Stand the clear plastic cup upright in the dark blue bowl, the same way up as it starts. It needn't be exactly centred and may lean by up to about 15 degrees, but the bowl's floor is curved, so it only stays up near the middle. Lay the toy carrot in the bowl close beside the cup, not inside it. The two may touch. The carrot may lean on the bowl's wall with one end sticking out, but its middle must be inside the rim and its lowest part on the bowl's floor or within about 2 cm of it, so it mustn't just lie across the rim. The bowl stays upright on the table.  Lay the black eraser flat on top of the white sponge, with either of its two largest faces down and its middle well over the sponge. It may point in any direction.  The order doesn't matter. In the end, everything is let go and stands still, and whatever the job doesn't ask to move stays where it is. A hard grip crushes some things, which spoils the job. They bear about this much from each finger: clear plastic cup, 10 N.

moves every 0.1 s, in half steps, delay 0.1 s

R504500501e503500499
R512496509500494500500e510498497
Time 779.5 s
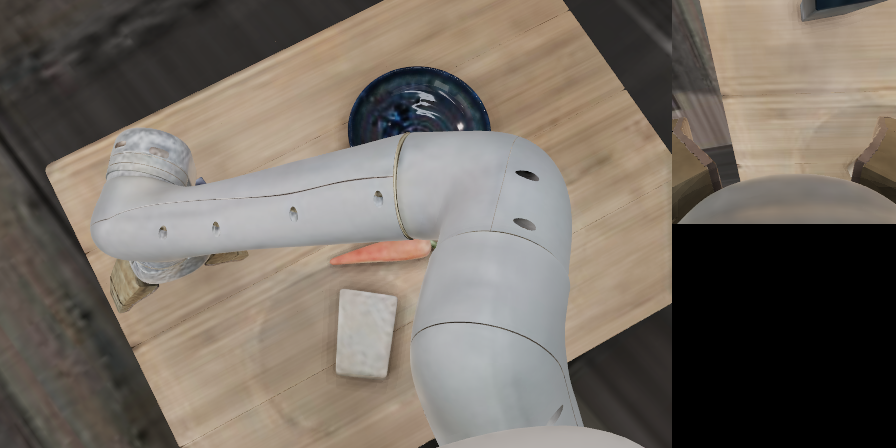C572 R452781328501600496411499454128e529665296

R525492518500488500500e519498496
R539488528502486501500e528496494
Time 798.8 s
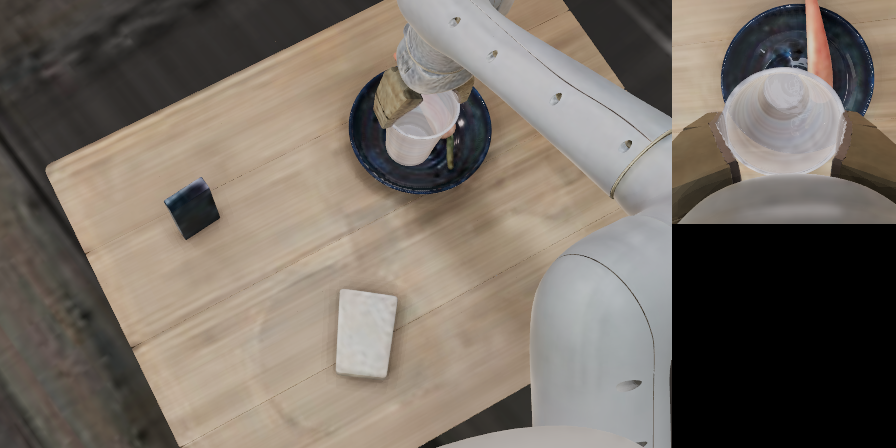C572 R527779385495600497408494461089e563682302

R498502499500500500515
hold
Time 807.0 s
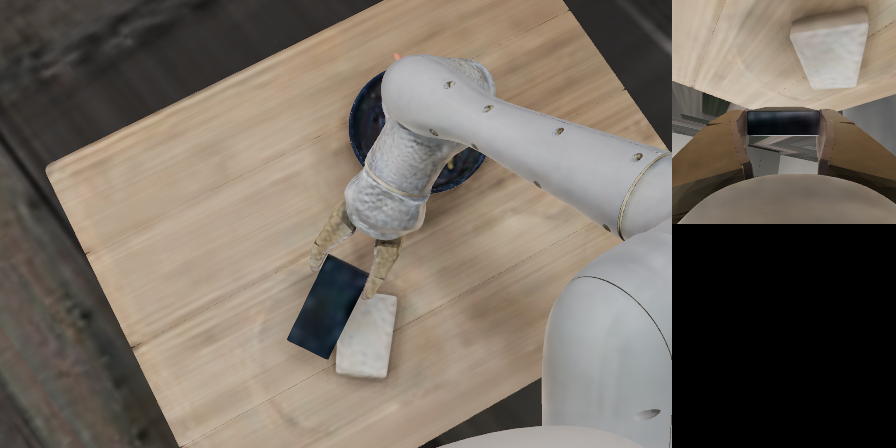C572 R504783324454564439415488552055e568680297

R562544472451552522490e580574505
R551536483459546518490e569564499
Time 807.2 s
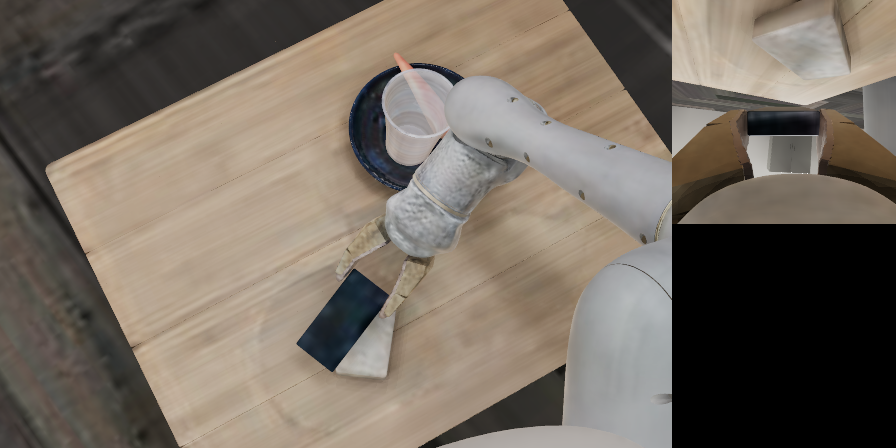C572 R509786321437548439427492568055e576687298

R543528489469534514490e553550497
R526518493481520510490e531532497
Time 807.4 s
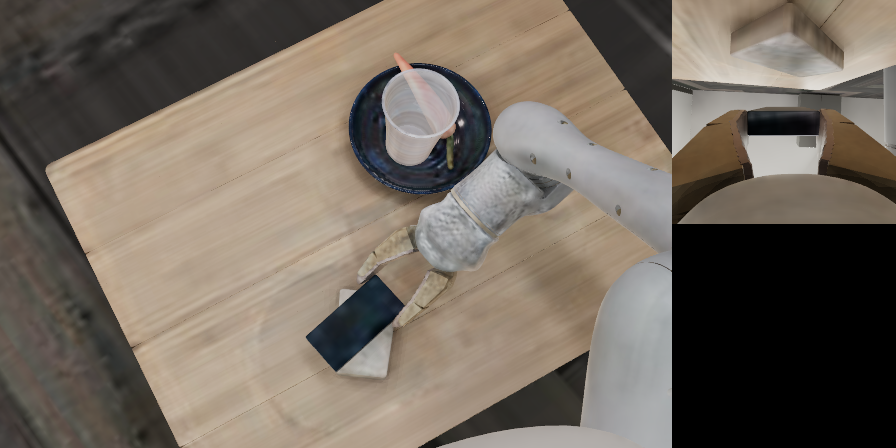C572 R513789320429540442435496576055e580691297

R514512497492508503490e513514499
R503506497
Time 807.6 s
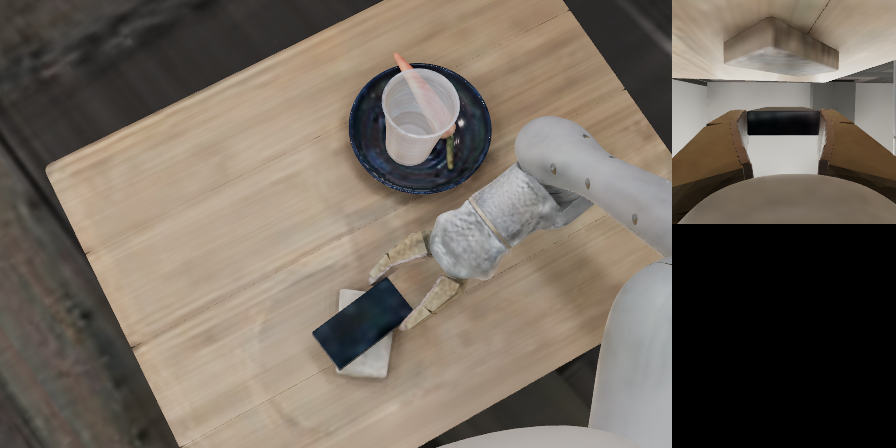C572 R515790320425534444440498580055e583694297

hold
hold
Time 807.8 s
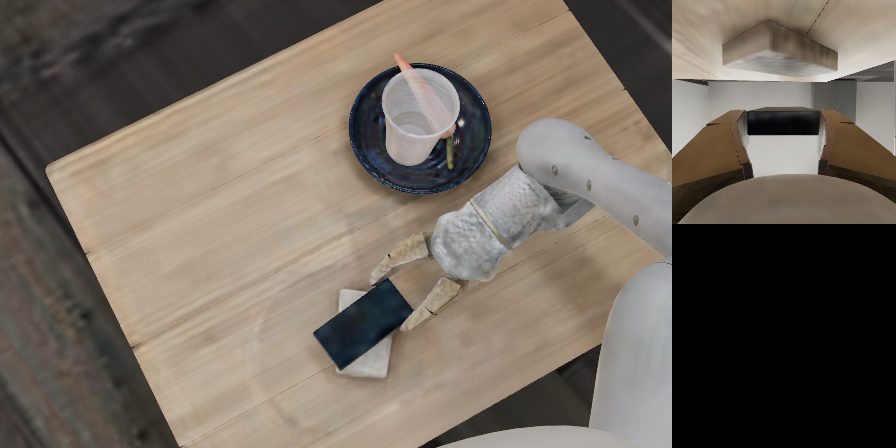C572 R515790320425534444440498580055e583694297

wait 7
R502522501e502514507
R502560501e500540522
R500570500e499546525
